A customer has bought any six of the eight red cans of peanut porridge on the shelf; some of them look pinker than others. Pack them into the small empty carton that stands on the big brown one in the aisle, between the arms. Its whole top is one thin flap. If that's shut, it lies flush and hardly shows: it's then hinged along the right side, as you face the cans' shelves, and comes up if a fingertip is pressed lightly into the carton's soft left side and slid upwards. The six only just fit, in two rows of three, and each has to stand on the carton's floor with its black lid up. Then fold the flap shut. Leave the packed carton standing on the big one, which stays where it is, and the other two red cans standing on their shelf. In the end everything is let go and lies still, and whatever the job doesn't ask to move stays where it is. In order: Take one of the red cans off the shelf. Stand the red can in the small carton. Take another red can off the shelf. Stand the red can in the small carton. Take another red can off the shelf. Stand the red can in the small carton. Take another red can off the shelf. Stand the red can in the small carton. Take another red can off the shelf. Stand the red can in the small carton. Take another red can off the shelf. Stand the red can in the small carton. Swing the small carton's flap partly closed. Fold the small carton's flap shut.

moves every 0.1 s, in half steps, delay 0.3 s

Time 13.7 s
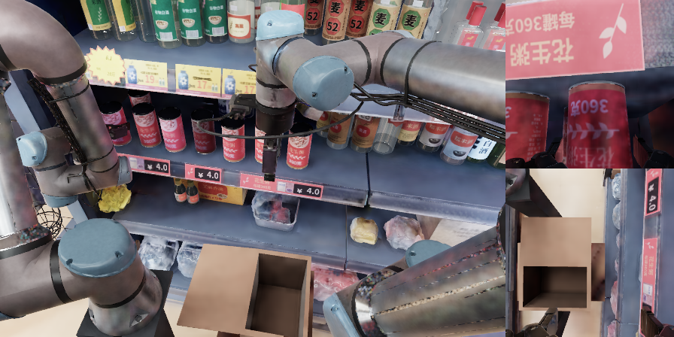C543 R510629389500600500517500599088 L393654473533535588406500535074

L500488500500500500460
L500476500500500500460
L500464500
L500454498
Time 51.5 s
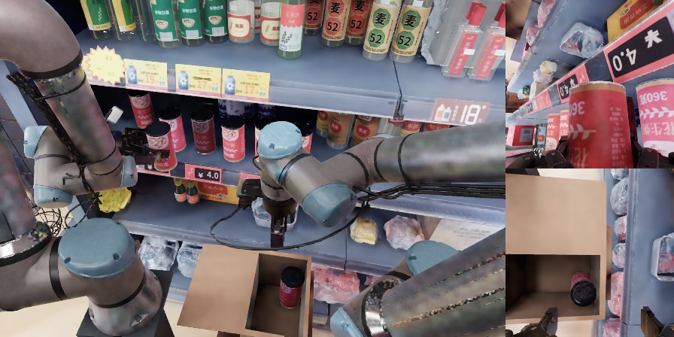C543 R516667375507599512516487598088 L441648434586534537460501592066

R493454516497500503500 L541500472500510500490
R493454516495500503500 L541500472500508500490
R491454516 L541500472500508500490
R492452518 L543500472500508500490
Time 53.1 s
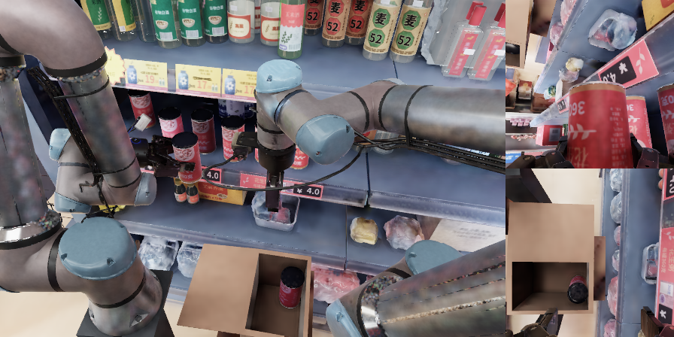C543 R512645383503600506517494598088 L461648421591534524475500597066

R493454516 L541500474500508500490
R493454516497500503500 L541500474500508500490
R493454516495500503500 L541500474500508500490
R493454516 L543500474500510500490
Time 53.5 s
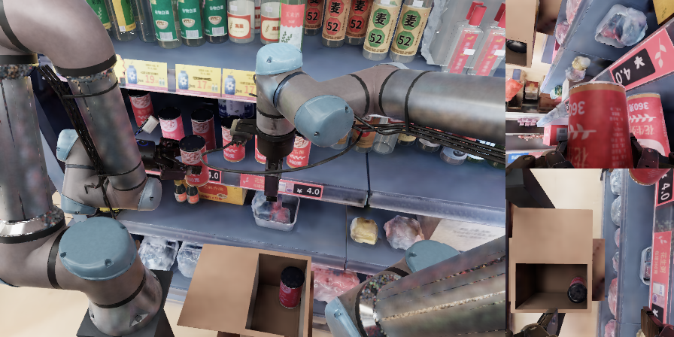C543 R512640385502600504517496599088 L465648418592534521478500598066

R494454518 L543500474500510500490
R493456516496500501500 L541502474500510500490
R495466513 L541502474500508500490
R496476509 L541502474500508500490
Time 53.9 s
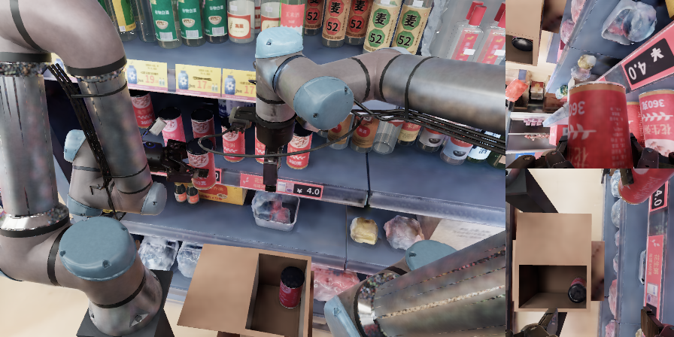C543 R511635387501600502517498599088 L470648415592534518481500598066

R497486505 L541500474500508500490
R498492502 L543500474500508500490
L543500474500508500490
L543500474500510500490
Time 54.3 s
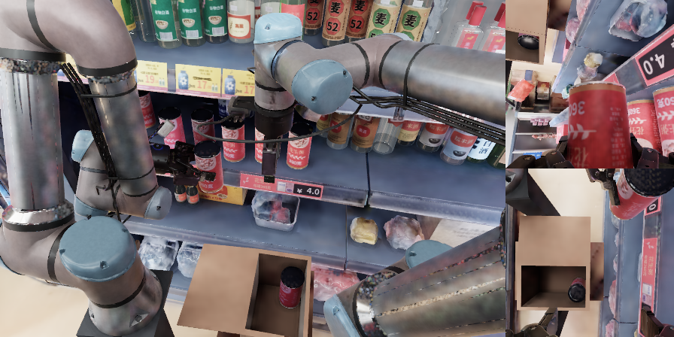C543 R510630389501600501517499599088 L476649412593534513486500599066

L543500474500510500490
L541500474500510500490
L541502474500508500490
L541502474500508500490
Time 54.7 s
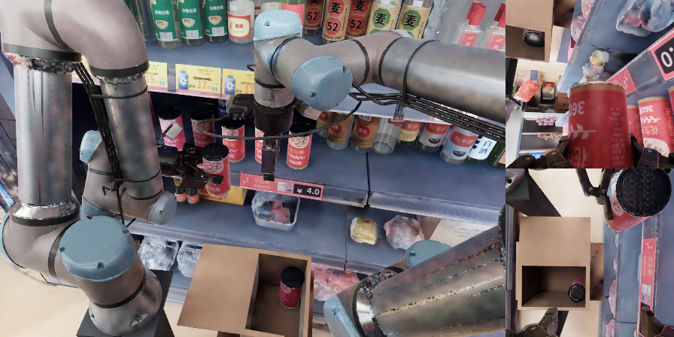C543 R510629389501600500517499599088 L481649409594534510489500599066

L541502474500508500490
L541500474500508500490
L543500474500508500490
L543500474500510502490
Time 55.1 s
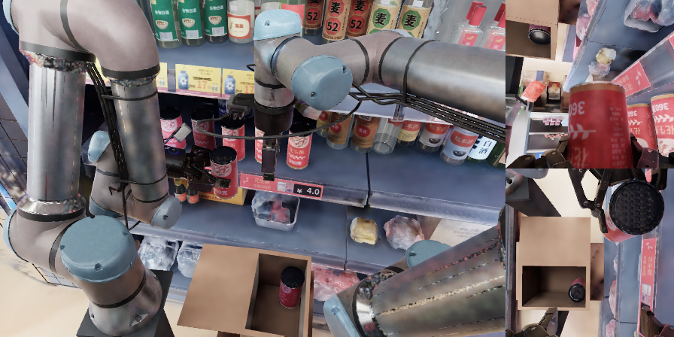C543 R510629389501600500517499599088 L486649406594534506493500600066

L543500474500510502490
L541500474500508500490
L541500474500508500490
L541500474500508500490
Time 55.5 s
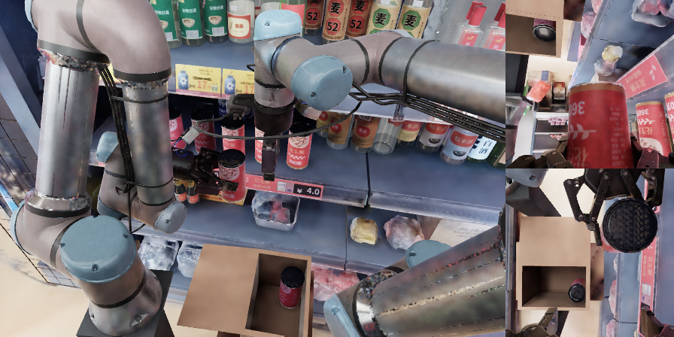C543 R510629389501600500517499599088 L491649403594534504496500600066

L541502474500508500490
L541502474500508500490
L543500474500510500490
L543500474500510500490
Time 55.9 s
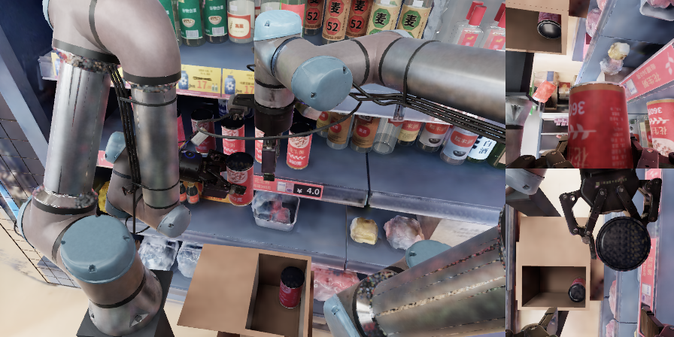C543 R510629389501600500517499599088 L496649400594534500500500600066

L544500476500510500490
L542500476500508500490
L531500483500506500490
L529500483
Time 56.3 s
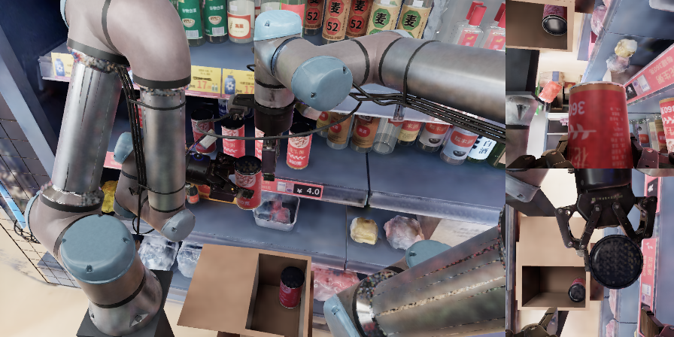C543 R510629389501600500517499599088 L502649396594534496504500600066

L527500484500506500490
L527500484
L528500486
L526500486500506500490
